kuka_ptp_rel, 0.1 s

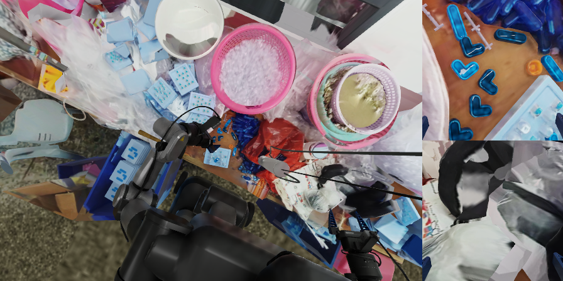R joints 25 -16 -49 -107 95 -73 17, 236 -427 153, 76 27 -60, 35 -94 2, 101. L joints 4 29 4 -113 -124 -80 -70, 296 219 91, 27 -45 -85, -47 -83 29, 101. Camera 228 191 993, 6 3 -100, 43 -90 0

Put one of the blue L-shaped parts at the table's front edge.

L: PTP_REL {A1 -1.98, A2 1.18, A3 -3.89, A4 -0.98, A5 -3.19, A6 -0.67, A7 -5.13}
